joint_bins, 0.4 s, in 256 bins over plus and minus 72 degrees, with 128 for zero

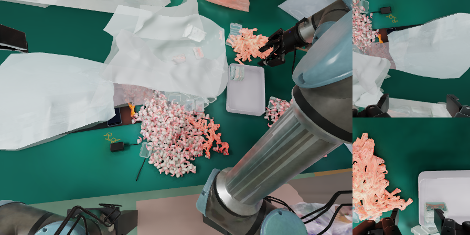R joints 54 -66 101 -116 -64 -115, 595 -372 87, 14 45 -88, -97 24 -3, 59. L joints 72 -127 112 -103 -81 -16, 373 313 432, 48 1 -88, -1 100 1, 88. Camera 90 11 771, 36 -5 -93, -5 -100 4

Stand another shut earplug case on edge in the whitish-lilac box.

138 149 91 140 86 158 172 128 128 128 128 128 128 255
